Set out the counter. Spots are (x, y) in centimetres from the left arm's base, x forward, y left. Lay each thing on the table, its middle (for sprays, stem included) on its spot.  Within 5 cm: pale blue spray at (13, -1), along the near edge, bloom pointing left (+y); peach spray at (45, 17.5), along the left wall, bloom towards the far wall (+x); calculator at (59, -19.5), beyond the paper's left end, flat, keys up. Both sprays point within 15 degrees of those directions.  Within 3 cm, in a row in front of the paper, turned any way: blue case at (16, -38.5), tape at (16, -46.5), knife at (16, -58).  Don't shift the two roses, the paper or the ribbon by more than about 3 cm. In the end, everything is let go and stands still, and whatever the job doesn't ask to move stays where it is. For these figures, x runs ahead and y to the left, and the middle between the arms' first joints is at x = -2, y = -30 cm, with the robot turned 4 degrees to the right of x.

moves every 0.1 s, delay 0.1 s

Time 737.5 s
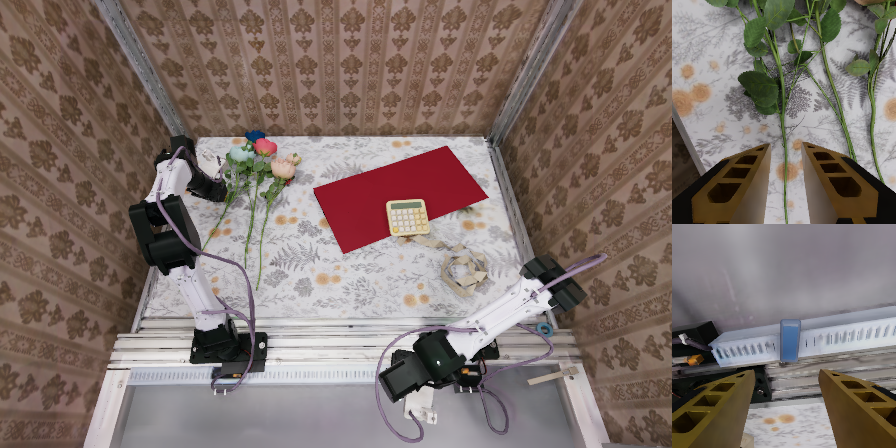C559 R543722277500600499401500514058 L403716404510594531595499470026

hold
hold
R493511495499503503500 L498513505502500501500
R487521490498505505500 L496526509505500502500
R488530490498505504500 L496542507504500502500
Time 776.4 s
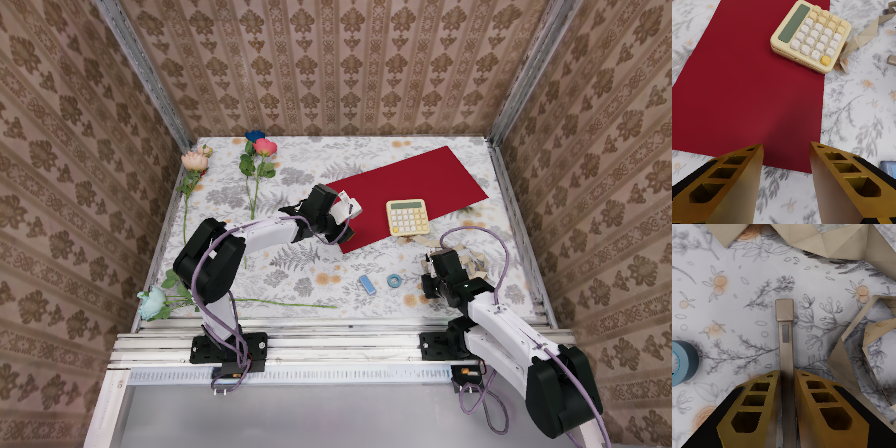C559 R566736343494588548599500511012 L505718379554575538556502417040

R503498502
R502499501
R501499501
hold
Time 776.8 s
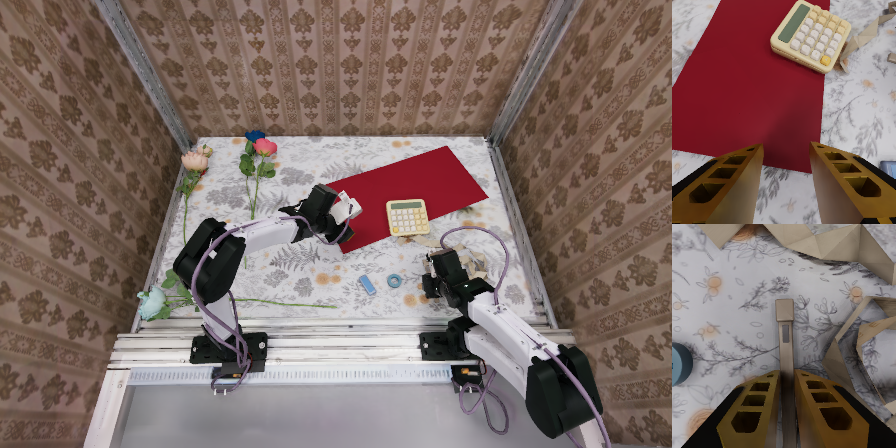C559 R567736344496587548599499511012 L505718379554575538556502417040

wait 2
R500500501500500500517
R500500501500500500517
R499499501501500500514
hold
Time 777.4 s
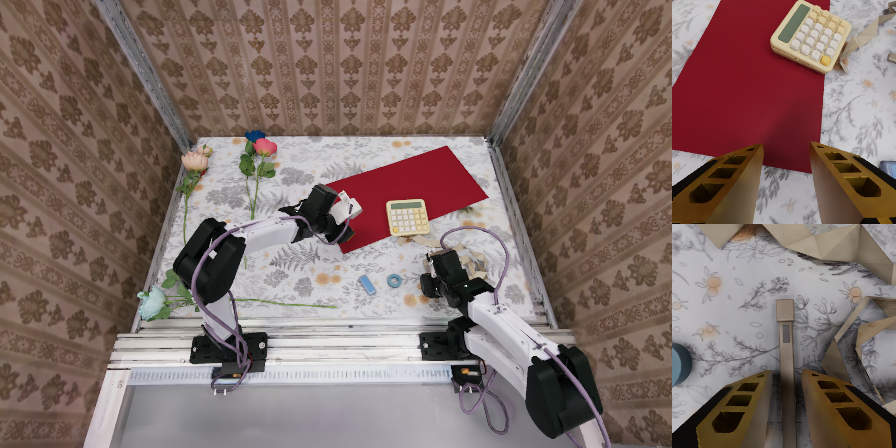C559 R567736344496587548599499511027 L505718379554575538556502417040

hold
hold
R500488494497498499500 L503504502503500496500
R501475488494496498500 L505508504507500491500
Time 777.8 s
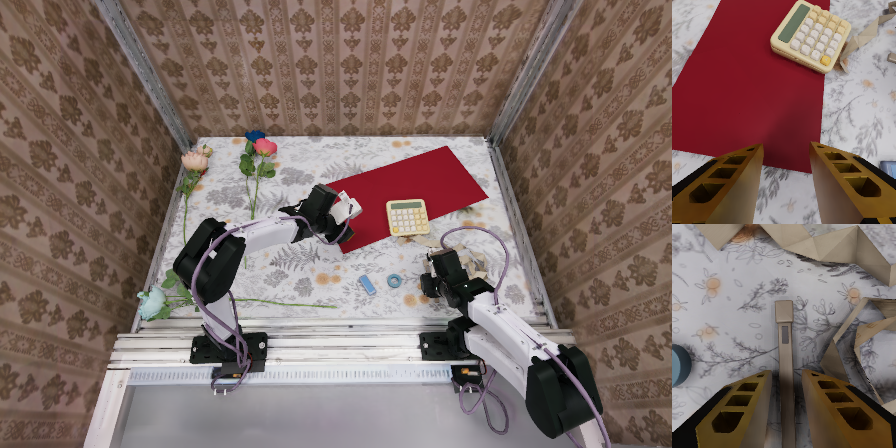C559 R567736344496587548599498510027 L504719379554575538556502417040

R497455500496489499512 L504516502508500490492
R492440514500482501512 L505517502508500489492
R493449530501476501532 L506517503507500490492
R495463538500471500526 L505520503505500491500
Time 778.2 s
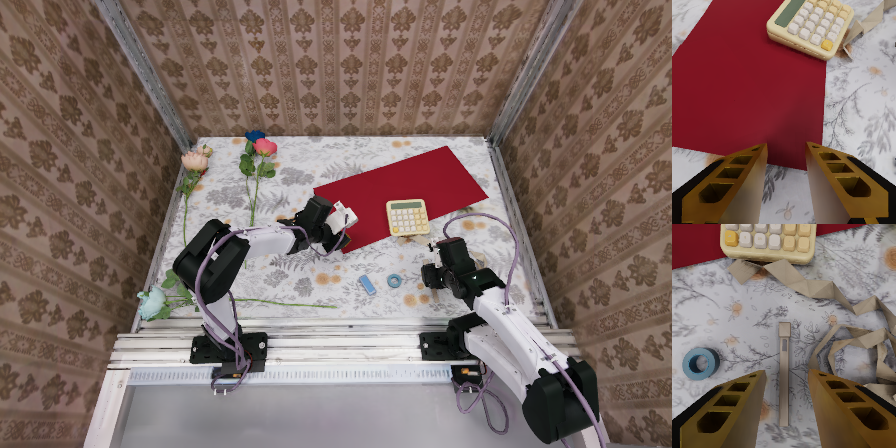C559 R567719350493585552598497519051 L503726376557570542556504417031

R496483547498464499538 L505522503502500494500
R494488558500457500525 L504524502499500496500
R493497570504453502517 L505520503499500496500
R493506575506451503505 L504519503499500496500
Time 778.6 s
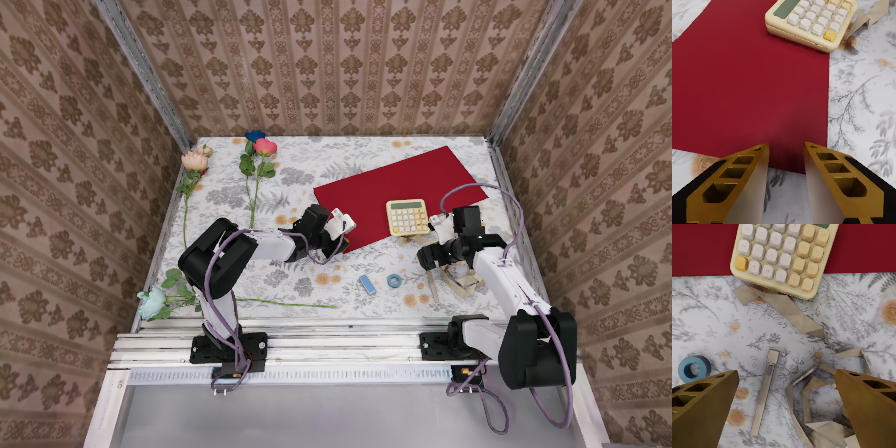C559 R569721364483591537589498546090 L503731376559568544556505417029

R495511564506460504500 L503522501498500497500
R497512551504471505500 L502524500497500498500
R495502531504482505500 L502519500497500499500
R494495518504489505500 L502514500497501498500
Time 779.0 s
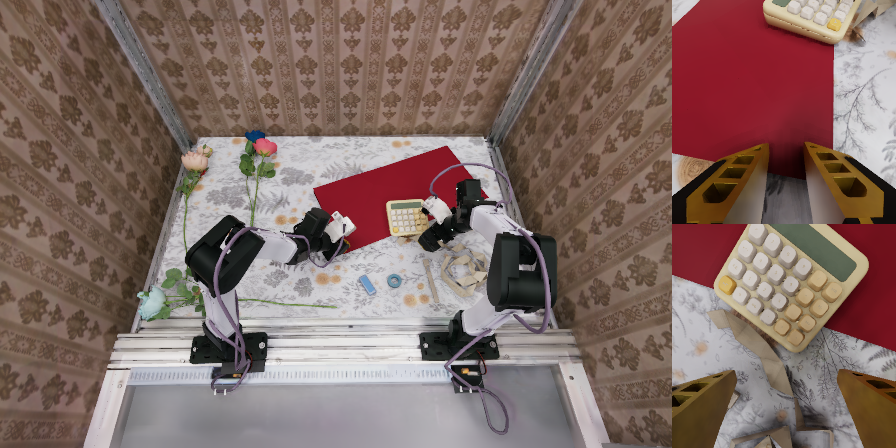C559 R570728381472591530571499570092 L503735376559568544556505418029

R493491508503493505500 L501512500497501498500
R494491506502495505500 L501512500497501499500
R495491505502496505500 L501512499497501499500
R495492505501497505500 L501512499497501499500
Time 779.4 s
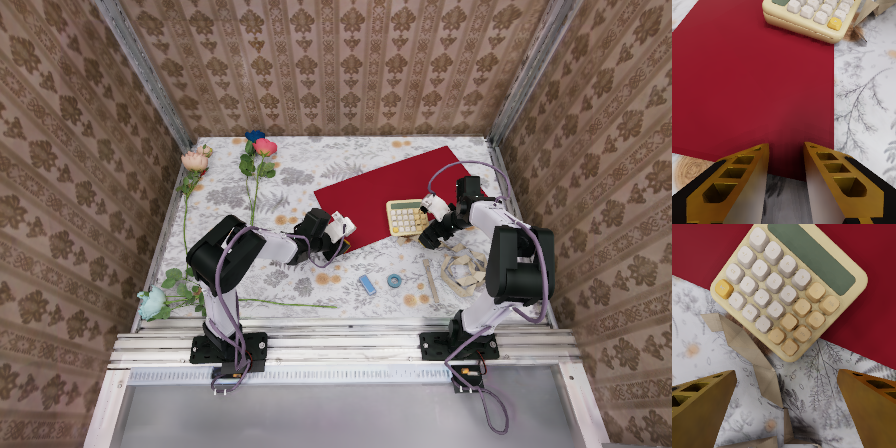C559 R569727382470590531568498573092 L503735376560567544556504417029

R496495502500498504500 L500512498497500499500
R496498499498499503500 L499511497496500500500
R498501496497499502500 L497511496496500502500
R499502496 L495511496496499503500
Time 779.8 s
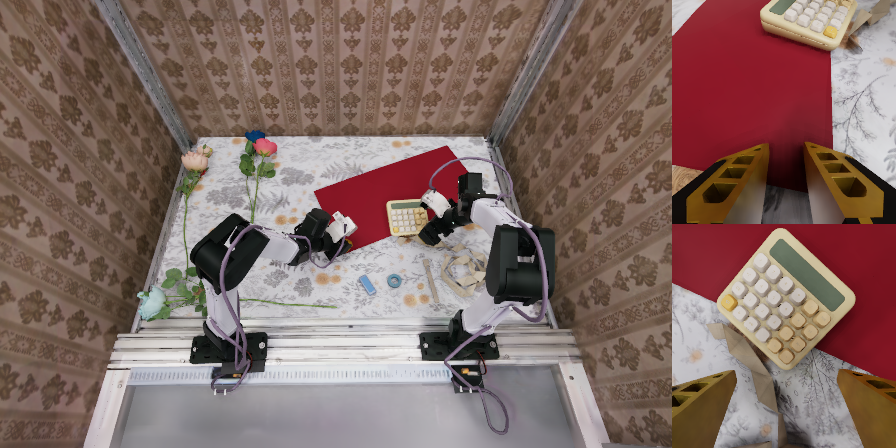C559 R568725384466588532566499575092 L505735377563565544555503417029

R500502497 L495511496496499503500
R500501498 L495510496497499503500
L495510496497500504500
L495510496497500504500
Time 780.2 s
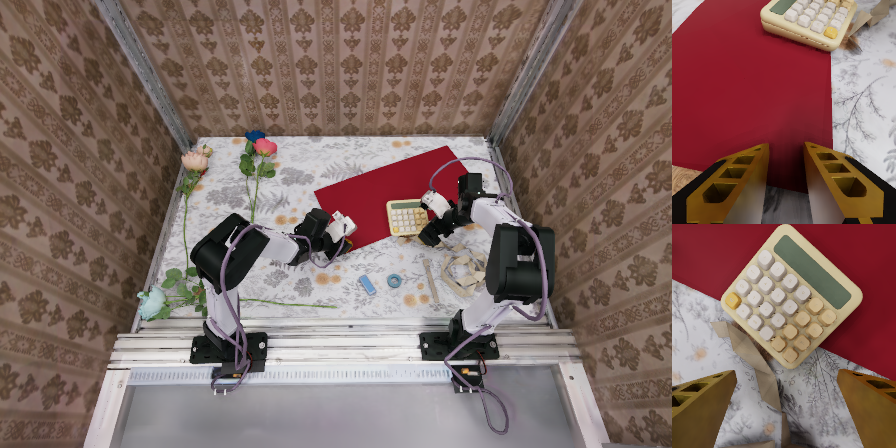C559 R568725383465589530566500575092 L505735377563564544556502417029

L495510496497500504500
L496508497498500503500
R504502499500500499474 L496508497498500503500
R508505497500499498474 L496508497498500503500
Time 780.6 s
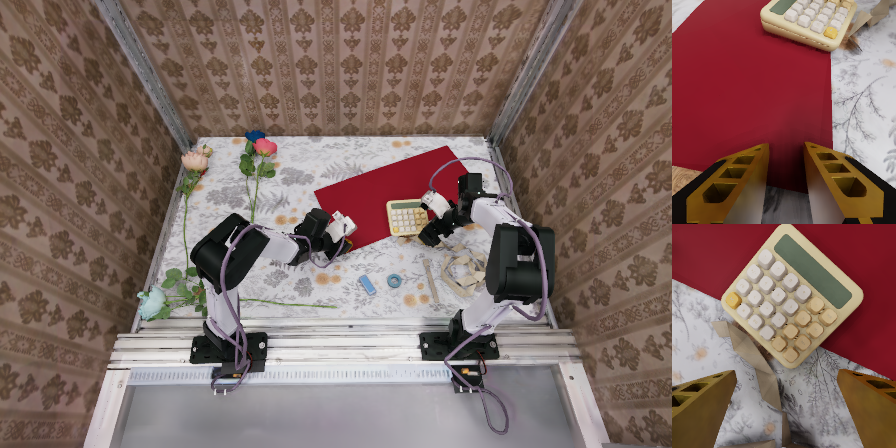C559 R568725383465589530566500575081 L505735377563564544556502417029

R511507496500498498460 L496508497498500503500
R512509495500498498472 L496508497498500503500
R511513495499498498466 L496508497498500503500
R509517495499499498480 L496508497498500503500
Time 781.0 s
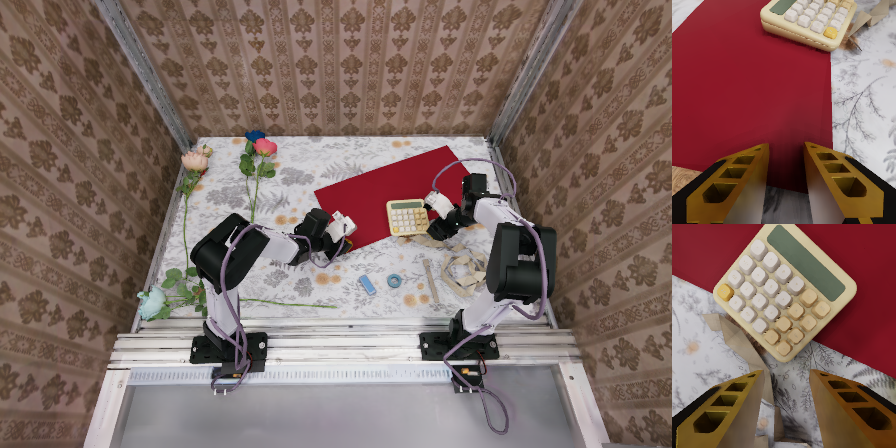C559 R572726383467589531566499575031 L505735377563564543555502417029

R506522494499500499489 L496508497498500503500
R503524494 L496508497498500503500
R498522498499501499500 L496508497498500504500
R494519504 L496508497498500504500
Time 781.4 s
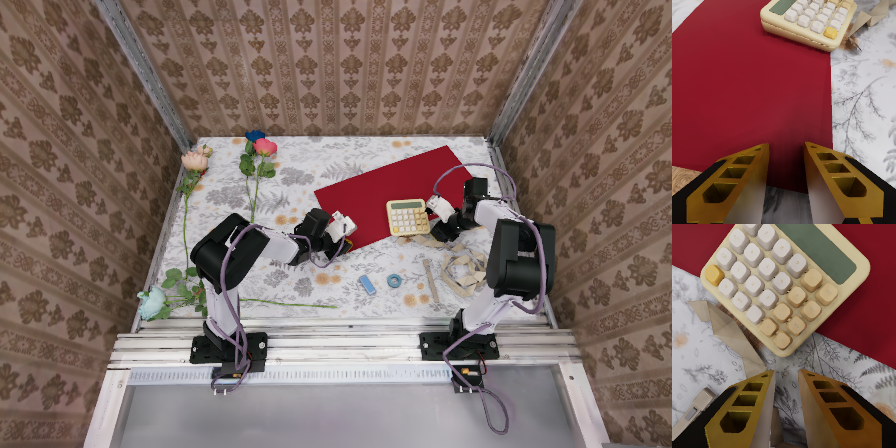C559 R573731382467590528566501575021 L505735377563564543555502417029

R487513511 L496508497498500504500
R481509515500502499500 L496508497498500504500
R476506519 L495508497498500504500
R477501526502503499500 L495508497498500504500
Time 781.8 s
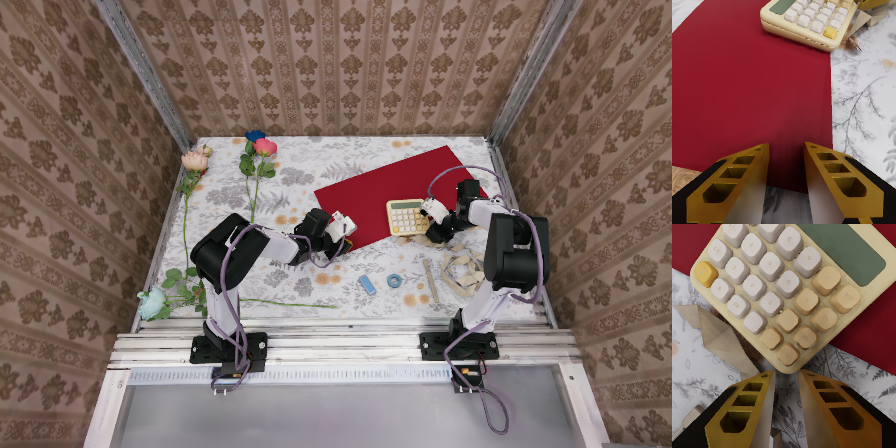C559 R568735384466590526564503576021 L505735377563564543555502417029

R476501528503503500516 L496508497498500504500
R476501529503503500516 L496508497498499503500
R475501529503503500531 L496508497498499503500
R474500530504503500522 L495508497498500503500
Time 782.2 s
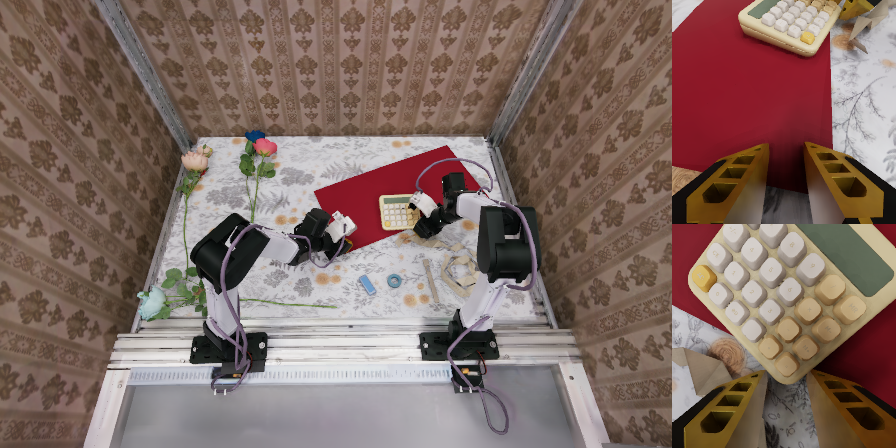C559 R560735391465590525564503577047 L505735377563564543555502417029

R473501530504503500533 L495508497498500503500
R472502530504503500523 L496508497498500504500
R470503532504503501525 L496508497498499504500
R467503532504503501513 L495508497498499503500
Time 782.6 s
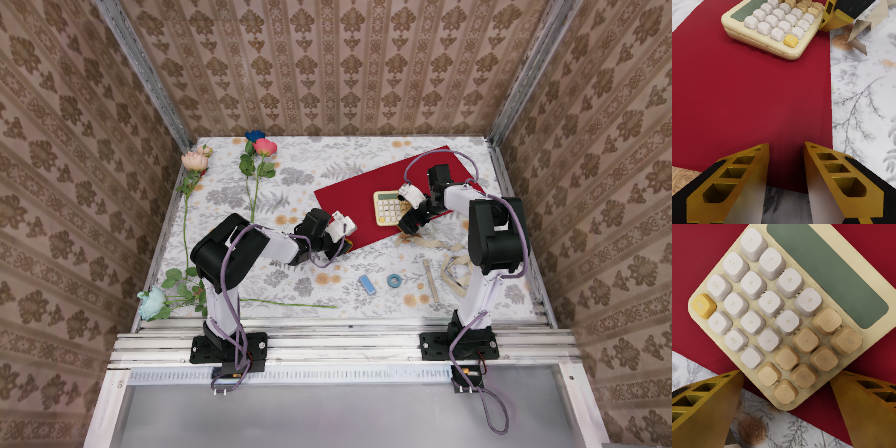C559 R552735399464589527563502577085 L505735377563564543555502417029

R463504531504502502507 L495508497498499503500
R459504531505502503500 L495508497498500504500
R456504529505502504500 L495508497498500504500
R454505528505501505500 L495508497498499504500
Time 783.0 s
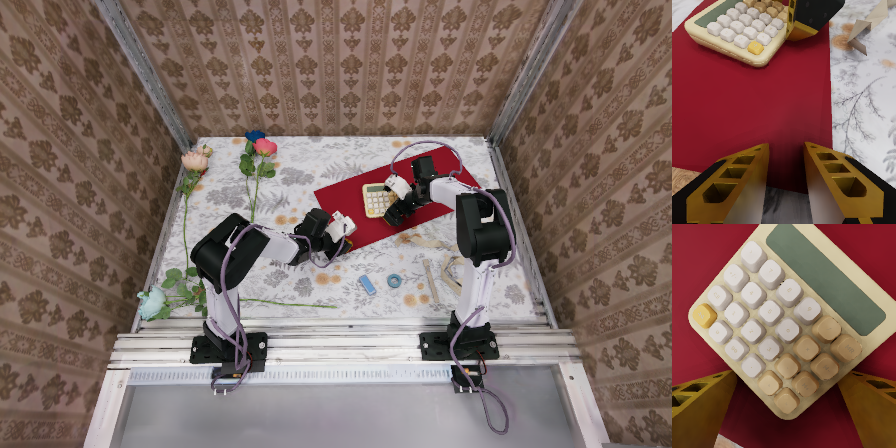C559 R541735408461587530563501578092 L505735377563564543555502417029

R452505527504501505500 L495508497498499504500
R450505526504501505500 L495508497498499503500
R448505524504501506500 L496508497498500503500
R448506522504501506500 L496508497498500503500
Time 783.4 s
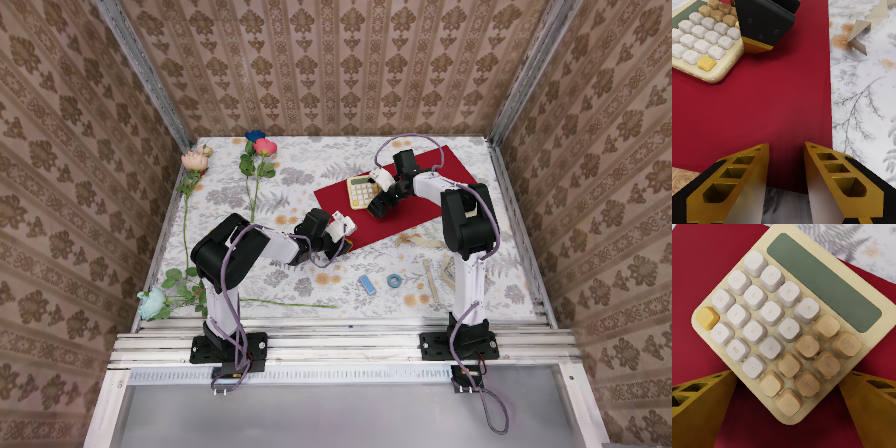C559 R527734416458584533561500579092 L505735377563564543555502417029

R448506521504500507500 L496508497498500503500
R447507521504500507500 L495508497498499503500
R446507520504500508500 L495508497498499504500
R445507520504500508500 L495508497498499503500
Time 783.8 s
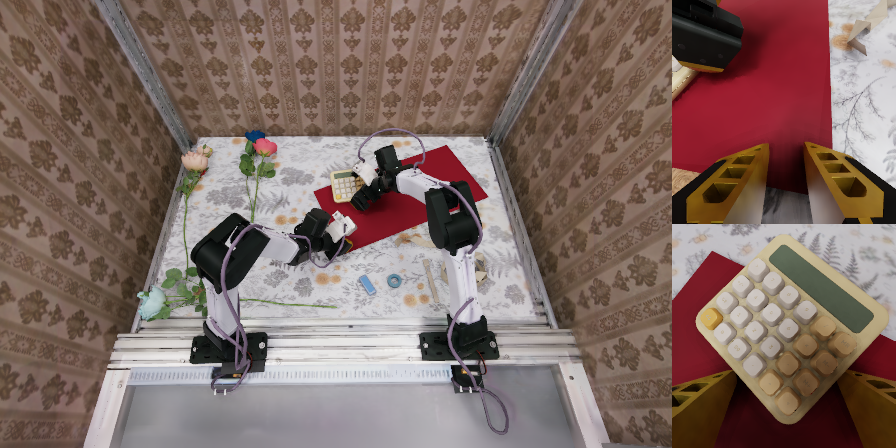C559 R515734422453581536560499580092 L505735377563564543555502417029

R446506518504500509500 L496508497498500503500
R447506518504500509500 L496508497498500503500
R449506517504500509500 L496508497498500503500
R449506517504500510500 L496508497498500503500
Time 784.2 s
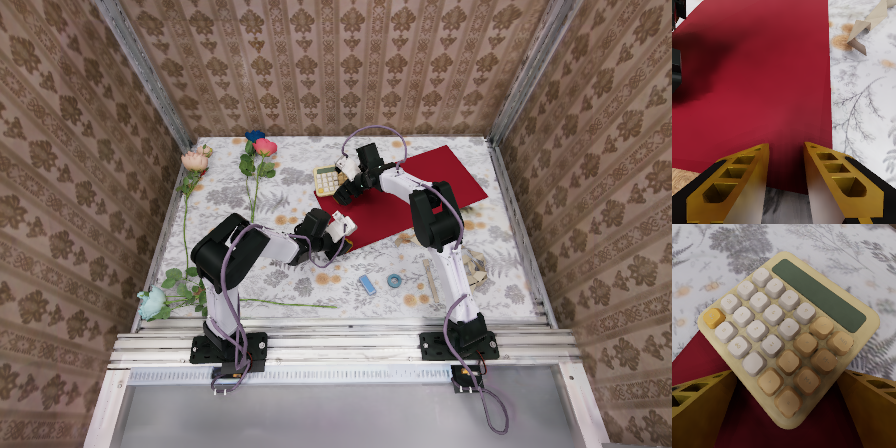C559 R498734429446575540558498582092 L505735377563564543555502417029

R451506516504500510500 L496508497498500503500
R452504516505500510500 L495508497498500503500
R454504516506500510500 L495508497498499503500
R455505515506500510500 L495508497498499503500
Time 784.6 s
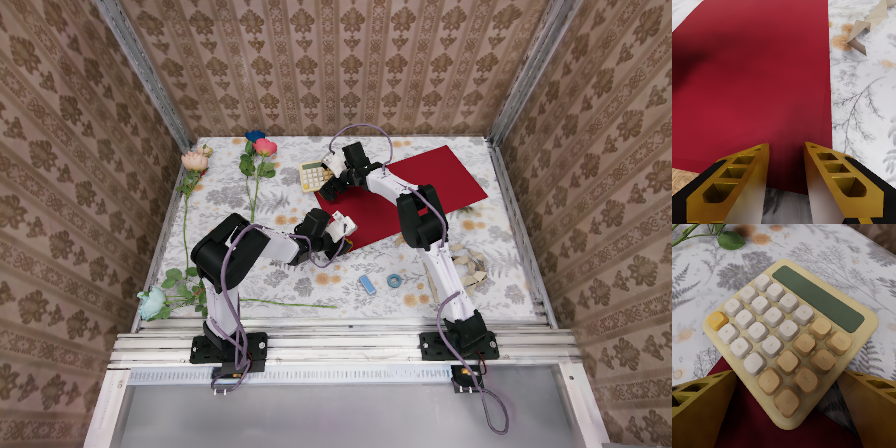C559 R486735435440568541557500582092 L505735377563564543555502417029

R459505514506500510500 L495508497498500503500
R463506512506500509500 L495508496498500503500
R473505507504500507500 L495508496498500503500
R481503503503501505500 L495508497498499503500
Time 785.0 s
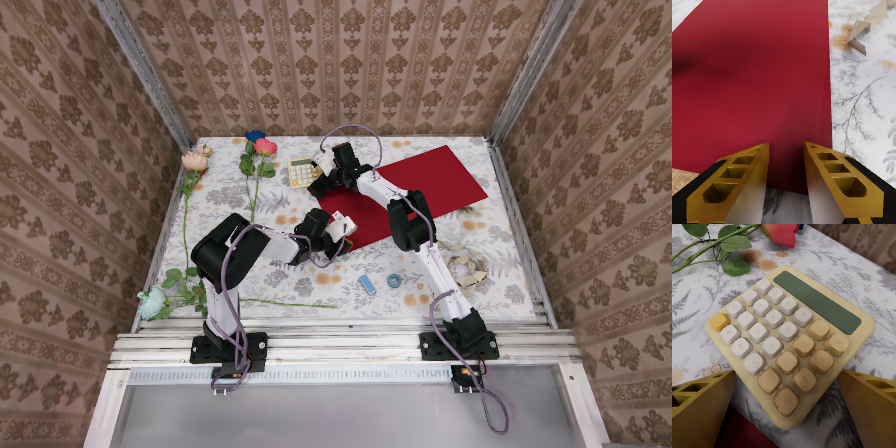C559 R477736439435562544556500583092 L505735377563564543555501417029

R487503500502501503500 L495508497498499503500
R488503500502501503500 L495508497498499503500
R488503500502501503500 L495508497498500503500
R488503500502501503500 L495508497498500503500
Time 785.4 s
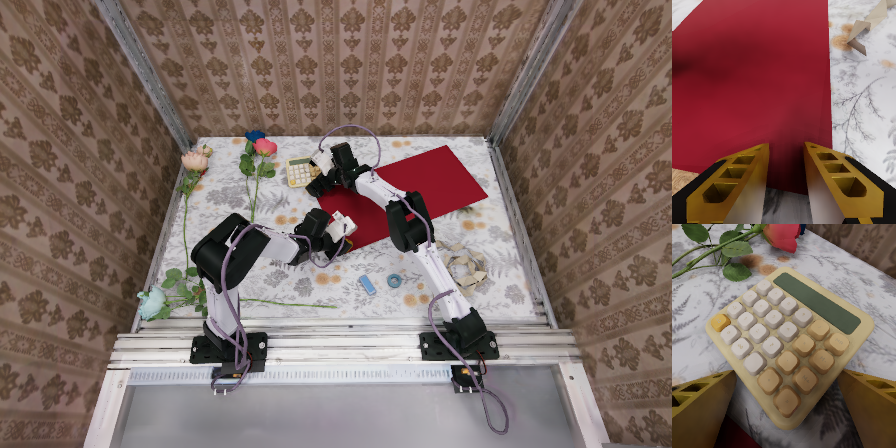C559 R476736439435561544556500583092 L505735377563564543555501417029

R489503500502501503500 L495508496498500503500
R493503499 L495508497498499503500
R497503499 L495508497498499504500
R501503500 L495508497498499503500
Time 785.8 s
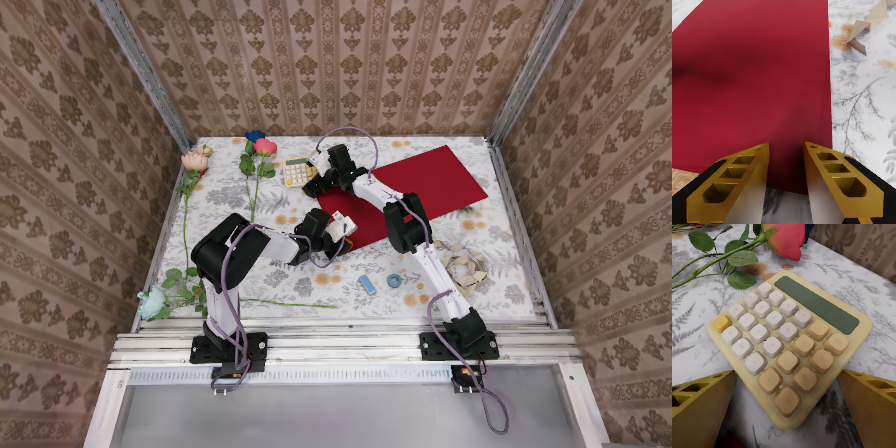C559 R473736439433559545556500583092 L505735377563564543555501417029

R503504501 L495507497498500503500
R504504500 L495507496498500503500
R504504500 L495508496498500503500
R504503500 L495508497498499504500
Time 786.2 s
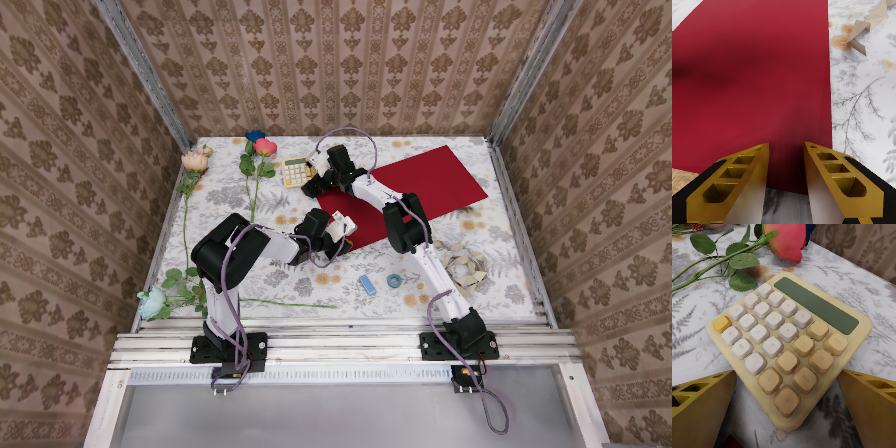C559 R472736439432557546556500583092 L505735377563564543555501417029

R504503499 L495508497498499504500
R504503499498500498500 L495508496498499503500
R504503499498500498500 L495507497498499503500
R504503499 L495508497498499504500
R506493496498500497500 L493500494496500505500
R508484494497500497500 L491492491494500506500
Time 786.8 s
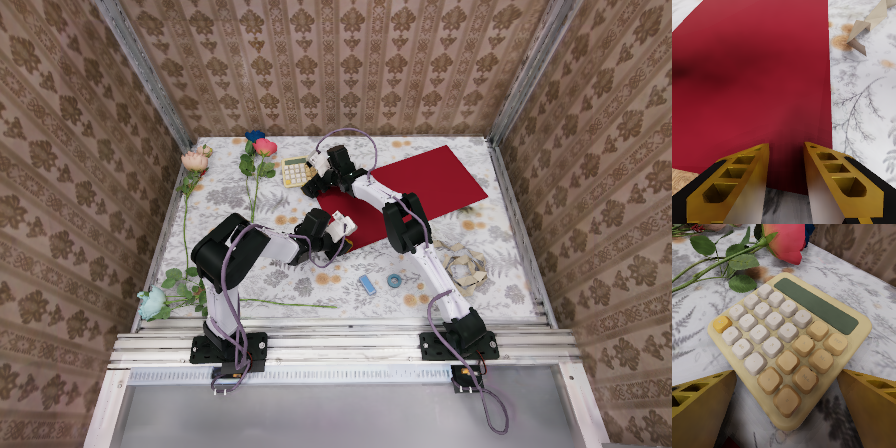C559 R472736439432557546556500583092 L505735377563564543555501417029

R513469489498499498500 L488477488494500506507
R518454486500499499500 L484463485496500505507
R529444479 L479453483499500502526
R537433479505499503500 L478445487504500498522
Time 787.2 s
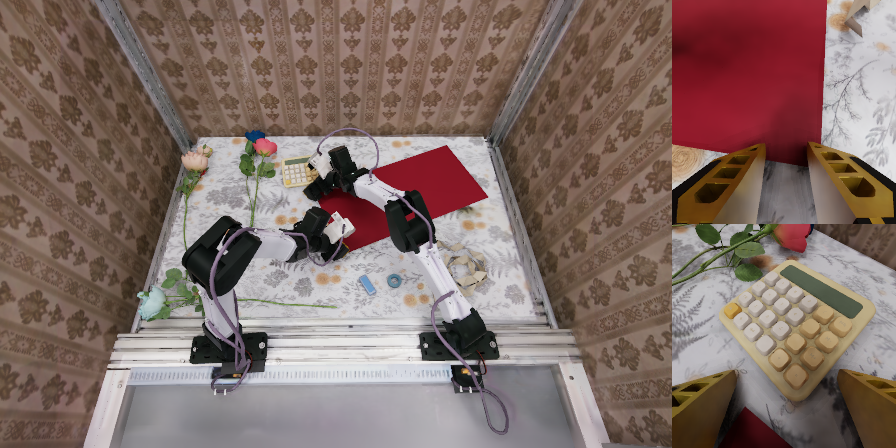C559 R477736432436564541556503583092 L500734370556576534555497417046

R542425481508499505500 L478440490509500494534
R540418486511498507500 L478440491510501493522
R529421493513497508500 L484444495512502492525
R520429494513497507500 L490445499513502491514
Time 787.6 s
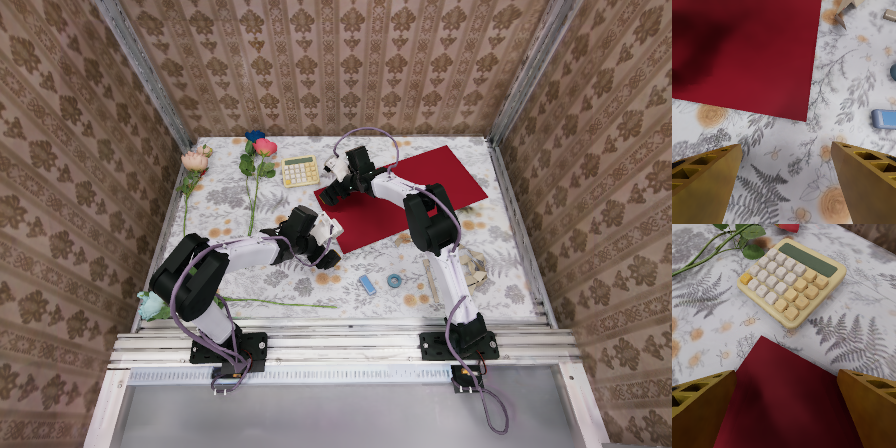C559 R493725423439568541559505581092 L490724365554577535558497418085

R508443499512496507500 L498454503512502490508
R500455502510496506500 L504461505511503491500
R496460506510496506500 L508466507511503491500
R496462507510496506500 L510466508512503491500
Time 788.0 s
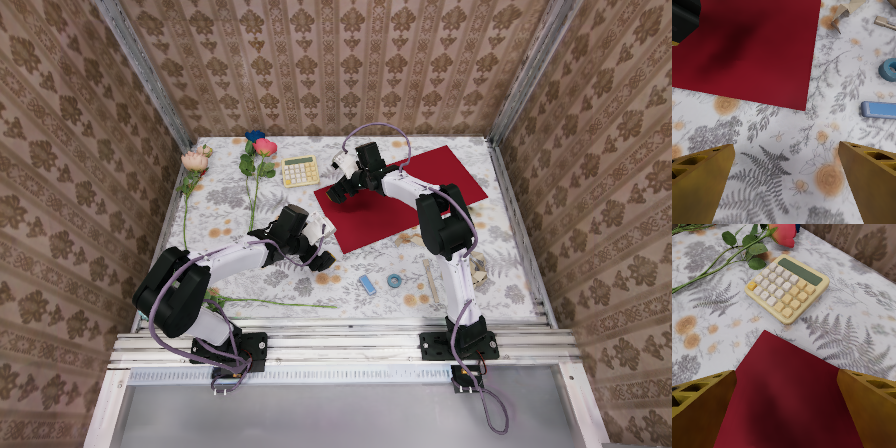C559 R496721422438567542559504581092 L487721363553577535558497419092

R496462506510496506500 L510465509512503490500
R496462507510496506500 L511465510512503490500
R497463507509497506500 L510467510512503491500
R497469506508498505500 L509473510510502492500
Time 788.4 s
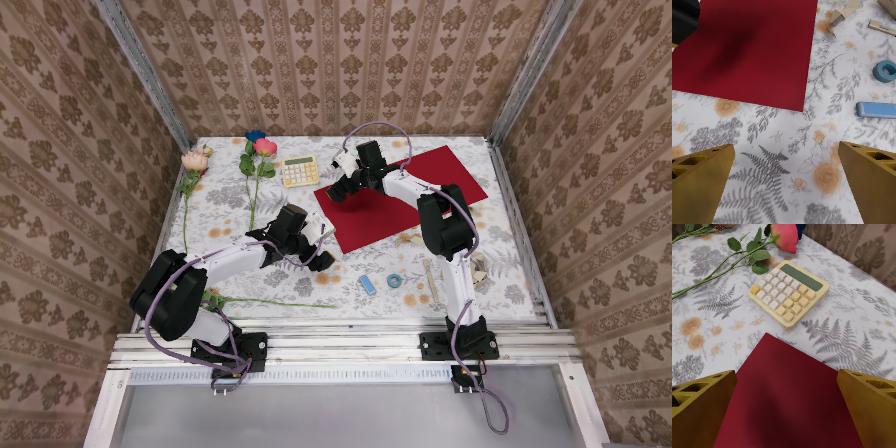C559 R496716422435563543557503582092 L488718363556574537556498417092

R498481505505499503500 L508481509508501494500
R498493503 L506488508506500496500
R499501501 L504493505504500497500
R499503501 L502496503
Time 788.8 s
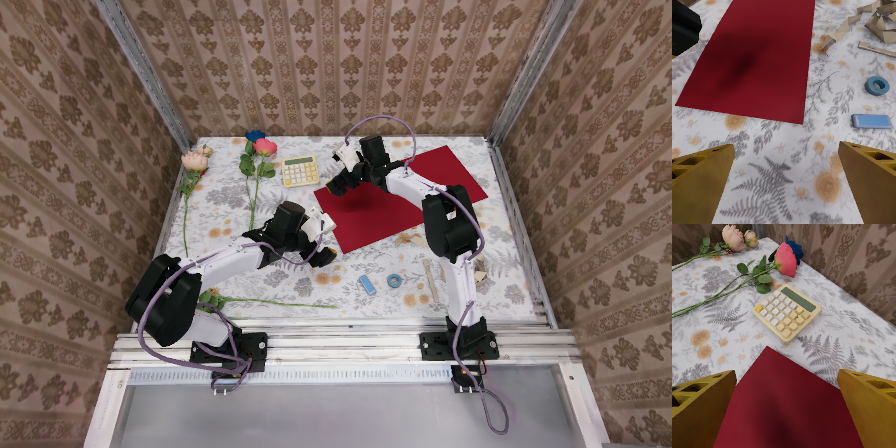C559 R495711423433559545556500583092 L490713365560568541556501417092

R500503501 L500498501
R500502501
R500502501 L499502499
R500502501 L499502499
